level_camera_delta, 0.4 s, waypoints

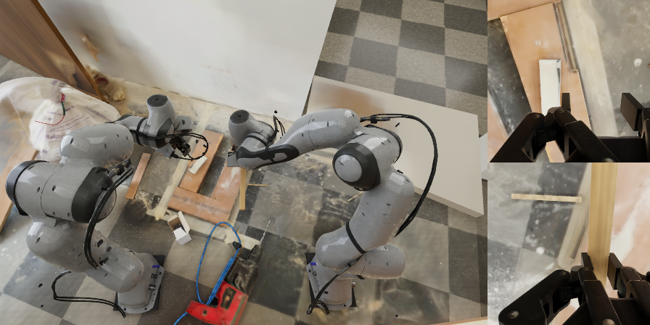R -5 1100 562, 3 100 -3, -100 3 3, 23. L -290 1046 600, 1 100 0, -83 1 55, 59. Camera 1192, 0 89 46, 100 0 0

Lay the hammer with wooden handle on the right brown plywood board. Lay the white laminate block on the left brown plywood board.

R486534512500501499477 L500500500500500500499
